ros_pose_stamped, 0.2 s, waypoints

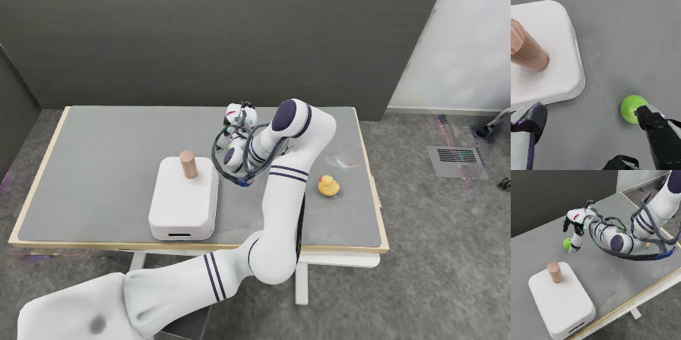R 439 230 193, 6 38 -92, 100 0 7, 89, tips 33 10 151, 33 127 160, 2 70 89, -17 70 84, -36 71 81. Camera -200 -18 1003, 55 12 -83, 22 -98 0
pose: {position: {x: 0.4391, y: 0.2304, z: 0.1935}, orientation: {x: -0.689, y: -0.698, z: -0.159, w: 0.112}}
gripper: {position: 0.0887}
thumb: {thumb_x: 0.0333, thumb_y: 0.0103, thumb_z: 0.1508}
index: {index_x: 0.0334, index_y: 0.1267, index_z: 0.1598}
middle: {middle_x: 0.0022, middle_y: 0.0699, middle_z: 0.0893}
ring: {ring_x: -0.0165, ring_y: 0.0703, ring_z: 0.0842}
little: {little_x: -0.0359, little_y: 0.0710, little_z: 0.0808}

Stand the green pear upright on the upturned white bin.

pose: {position: {x: 0.4793, y: 0.1895, z: 0.1587}, orientation: {x: -0.732, y: -0.633, z: -0.206, w: 0.145}}
gripper: {position: 0.0950}
thumb: {thumb_x: 0.0333, thumb_y: 0.0107, thumb_z: 0.1509}
index: {index_x: 0.0333, index_y: 0.1263, index_z: 0.1599}
